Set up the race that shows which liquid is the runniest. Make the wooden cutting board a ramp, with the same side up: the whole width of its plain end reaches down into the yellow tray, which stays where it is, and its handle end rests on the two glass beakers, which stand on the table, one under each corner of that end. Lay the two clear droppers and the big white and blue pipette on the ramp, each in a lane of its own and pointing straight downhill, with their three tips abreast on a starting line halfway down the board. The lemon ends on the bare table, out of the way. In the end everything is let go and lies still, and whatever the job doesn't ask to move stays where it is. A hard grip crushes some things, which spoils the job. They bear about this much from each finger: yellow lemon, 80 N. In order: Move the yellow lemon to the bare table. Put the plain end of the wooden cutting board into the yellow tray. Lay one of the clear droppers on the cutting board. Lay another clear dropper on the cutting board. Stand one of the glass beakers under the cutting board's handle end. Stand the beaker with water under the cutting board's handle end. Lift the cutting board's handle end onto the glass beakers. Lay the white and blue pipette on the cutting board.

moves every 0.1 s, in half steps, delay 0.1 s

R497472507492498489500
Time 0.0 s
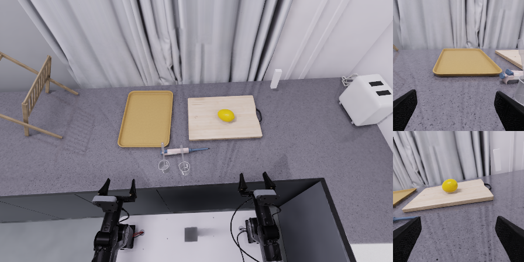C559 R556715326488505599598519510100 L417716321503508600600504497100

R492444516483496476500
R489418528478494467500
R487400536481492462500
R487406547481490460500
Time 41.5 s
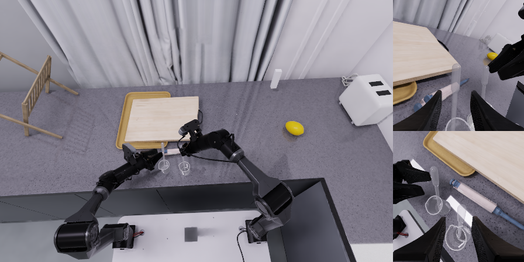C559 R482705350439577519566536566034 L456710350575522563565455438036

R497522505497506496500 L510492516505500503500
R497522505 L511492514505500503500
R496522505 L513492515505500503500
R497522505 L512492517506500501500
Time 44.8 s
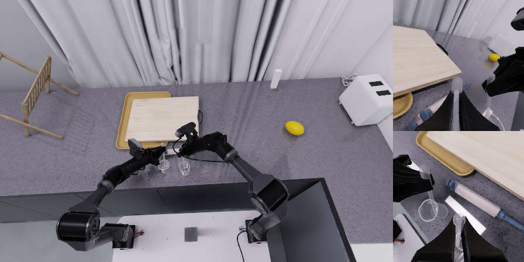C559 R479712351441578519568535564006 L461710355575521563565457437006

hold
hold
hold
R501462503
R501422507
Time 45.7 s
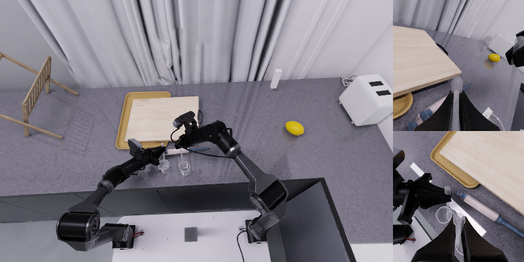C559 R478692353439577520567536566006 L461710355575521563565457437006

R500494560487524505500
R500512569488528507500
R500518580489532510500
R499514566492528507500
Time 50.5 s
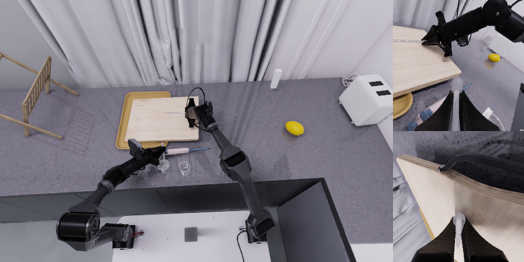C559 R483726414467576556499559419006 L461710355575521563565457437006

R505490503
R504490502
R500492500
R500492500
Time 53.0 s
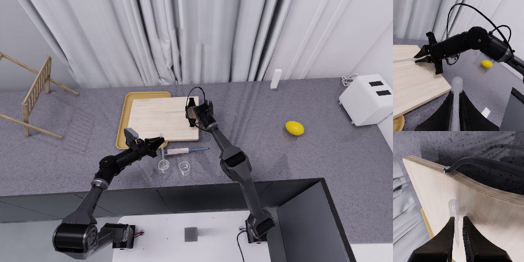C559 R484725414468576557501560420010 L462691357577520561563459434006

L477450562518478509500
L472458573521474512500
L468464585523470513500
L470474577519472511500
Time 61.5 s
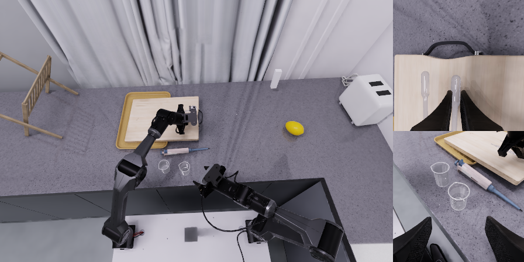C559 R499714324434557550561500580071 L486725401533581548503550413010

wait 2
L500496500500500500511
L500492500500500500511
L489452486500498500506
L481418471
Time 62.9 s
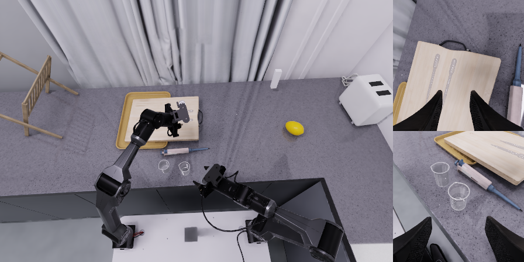C559 R499714324434557550561500580071 L477699382533580550528542414036

L481508451491476487507
L478512443490474484506
L481518451488478488500
L478522449489478486507
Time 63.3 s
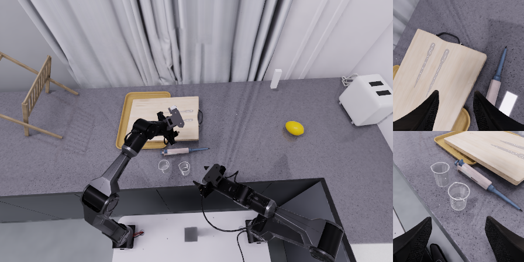C559 R499714324434557550561500580071 L473697371533579552544535418044

L476528444489476486507
L479534450488478488500
L478538449489478486507
L474544448489476486507
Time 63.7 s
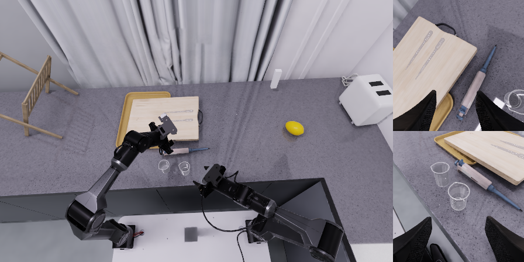C559 R499714324434557550561500580071 L468696360534578553558527423052

L476546453488478488500
L477550451488478488506
L473556449486478487506
L476560453487478489500
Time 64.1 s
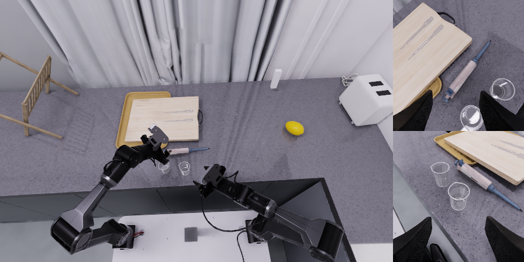C559 R499714324434557550561500580071 L463698348535576554570517431061

L475568455487480489509
L476574457487480489509
L479576461486482491500
L488564479488486497500
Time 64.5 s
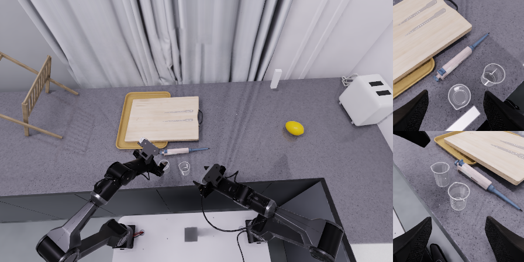C559 R499714324434557550561500580071 L457704338536575556579507439071

L495564493489492499500
L499566502492496503500
L500570504493498505500
L501564507491498505500
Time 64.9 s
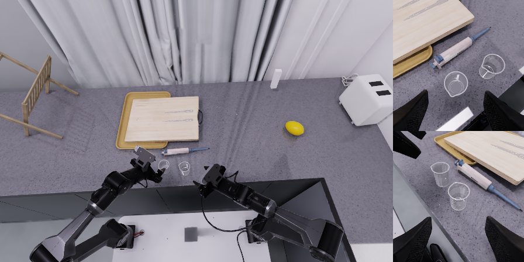C559 R499714324434557550561500580071 L455709333536574556583502444071

L503558508493498505500
L504554511493498505500
L504554511493498505500
L503552508492500507500
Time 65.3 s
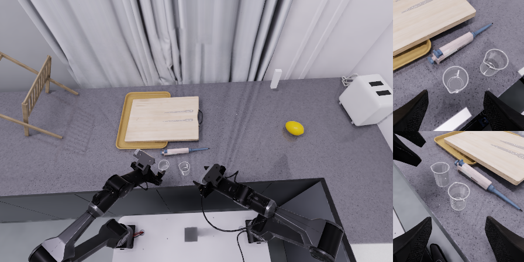C559 R499714324434557550561500580071 L455713332537574556584500445071

L503552508492500507500
L503550508492500507500
L504544511492500507500
L504540511494500508500
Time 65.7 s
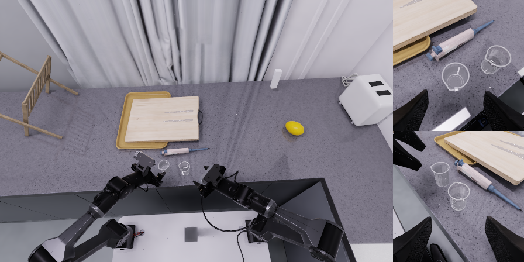C559 R499714324434557550561500580071 L454716332537574556584499446071

L504536511494502508500
L504536511494502508500
L504536511493502510500
L504538511493502510500
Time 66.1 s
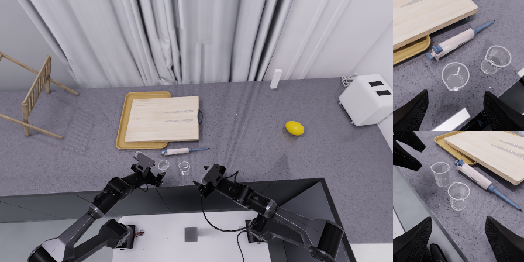C559 R499714324434557550561500580071 L454716332537574557584499446071

L504536511491502509500
L503528508494502508500
L500516504
L499506502
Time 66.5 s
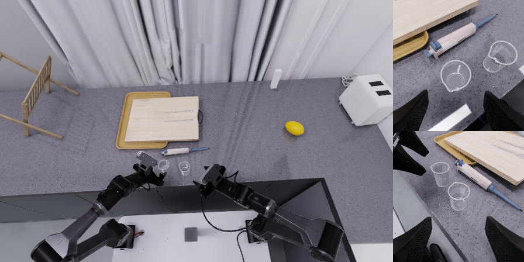C559 R499714324434557550561500580071 L455720333535576554584500446071

hold
hold
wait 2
L507520512
L515534525
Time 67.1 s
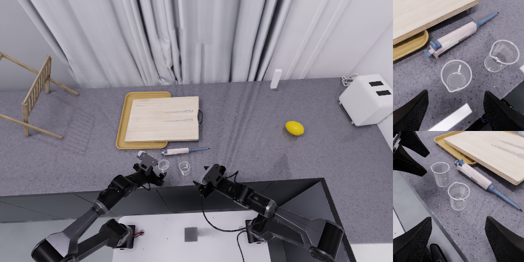C559 R499714324434557550561500580071 L455721333534577554584501445071

L517540530
L515530525
L513522519
L512518517
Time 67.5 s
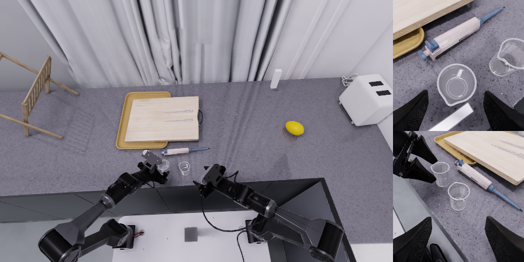C559 R499714324434557550561500580071 L457727337534578553583502445071

L508514515
L506508510
L505506507
L505506507
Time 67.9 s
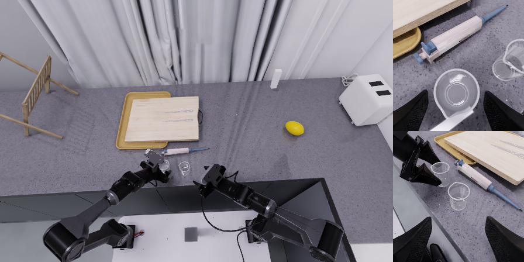C559 R499714324434557550561500580071 L459730339534577553583502445071

L506508510
L506508510
L507506508
L505502504
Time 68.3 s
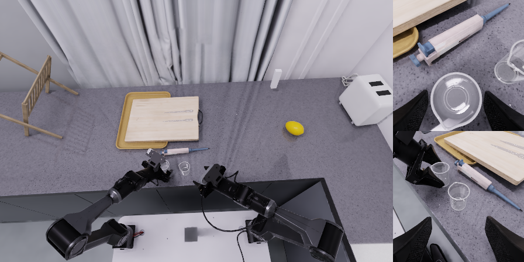C559 R499714324434557550561500580071 L460732341534578553583502445071

L501498503
L500494500
L500494500
L500494500502498496495
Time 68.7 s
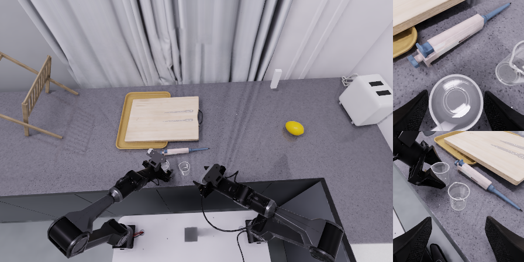C559 R499714324434557550561500580071 L460733341534578553583502445071

L500494500502498496495
L500494500500498496492
L500494500502498496492
L500494500501498498492
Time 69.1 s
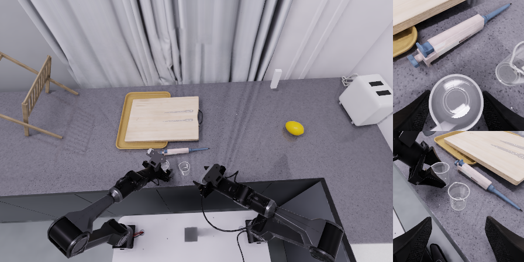C559 R499714324434557550561500580071 L460733341534577553584501445062

L500494500501500498492
L500494500503500499492
L500496500502500501492
L500498500500500500492
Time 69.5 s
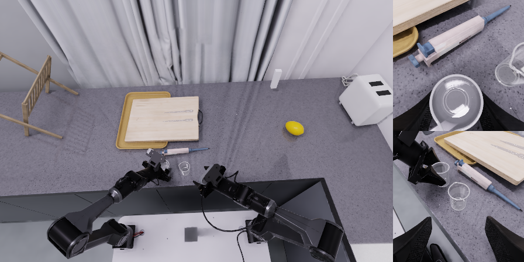C559 R499714324434557550561500580071 L460733341535577554584500446050

L501498498500500500492
L501500498500502500492
L501500498500500500495
L501500498500500500495
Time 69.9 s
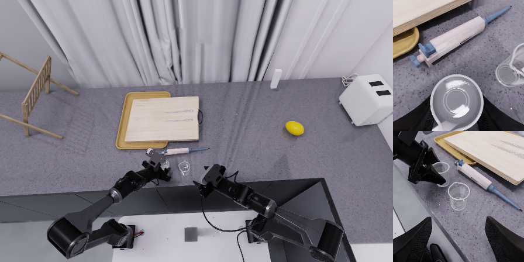C559 R499714324434557550561500580071 L460732341534577554584500446045

L500500500500500500506
hold
hold
hold
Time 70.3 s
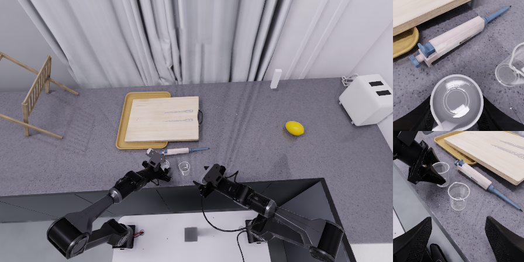C559 R499714324434557550561500580071 L460732341534577554584500446045

L505452503
L512406508
L537390529
L560398546501496498500
L570440553
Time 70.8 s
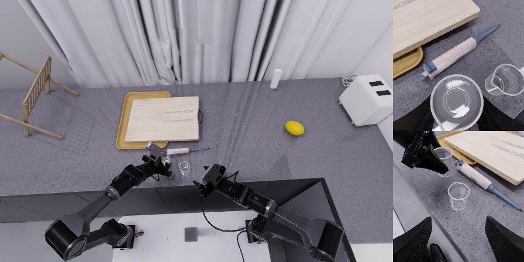C559 R499714324434557550561500580071 L464719344535576555584500445045

L571478556497494501500
L569498555498494504500
L547500540
L547494540
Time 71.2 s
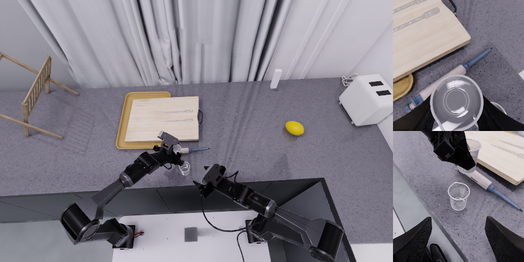C559 R499714324434557550561500580071 L476715353534577554585500448045

L554490546502496501500
L564486553
L545488539
L543486540503496499500
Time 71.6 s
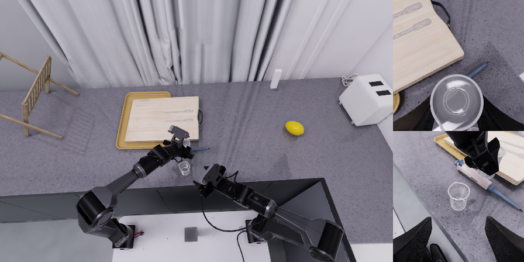C559 R499714324434557550561500580071 L485716360533577554586500449045

L550482544503494499500
L562478552503494499500
L542480538
L542478538504496500500
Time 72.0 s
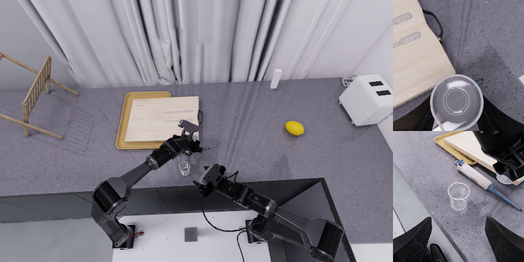C559 R499714324434557550561500580071 L495717367532578554587499451045

L548474543507496499500
L557468552507496499500
L538468536505496498500
L535478534505496498500
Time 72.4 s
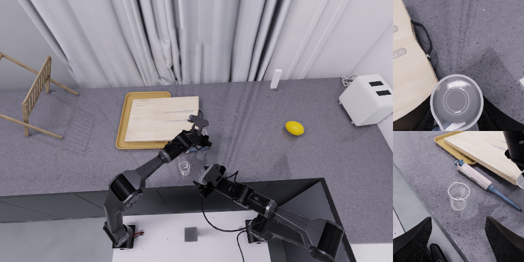C559 R499714324434557550561500580071 L504718374530578555588500452045

L541484540505496498500
L542484538508496497500
L529498527507496499500
L515502516508498497500
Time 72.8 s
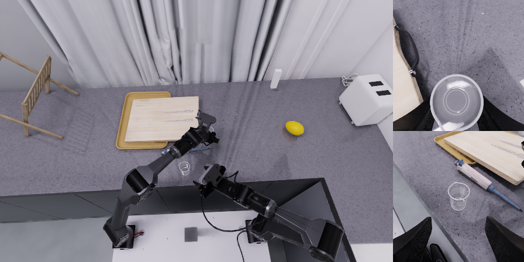C559 R499714324434557550561500580071 L512723380529579554588500453045

L505496513508498497500
L505486513510498494500
L501482512512498494500
L498478508511498496500
